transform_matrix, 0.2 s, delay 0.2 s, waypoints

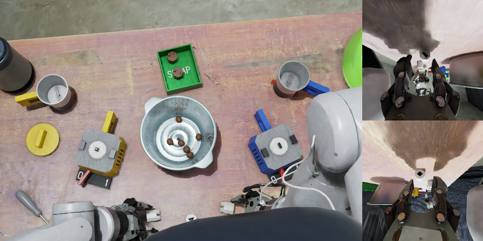R 192 -97 38, 11 48 -87, -97 25 1, 45. L 195 105 37, 2 -50 -86, 100 1 2, 45. Camera 194 27 1082, 22 -2 -98, -9 -100 0
right matrix: -0.220 -0.969 0.112 0.192 -0.842 0.247 0.479 -0.097 -0.492 0.011 -0.870 0.038; gripper: 0.045
left matrix: 0.001 1.000 0.018 0.195 0.864 0.008 -0.503 0.105 -0.503 0.015 -0.864 0.037; gripper: 0.045

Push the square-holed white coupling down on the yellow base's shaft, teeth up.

right matrix: -0.222 -0.967 0.128 0.195 -0.833 0.256 0.490 -0.116 -0.506 0.002 -0.862 0.062; gripper: 0.046
left matrix: 0.005 1.000 0.024 0.200 0.864 0.008 -0.503 0.094 -0.503 0.023 -0.864 0.062; gripper: 0.046
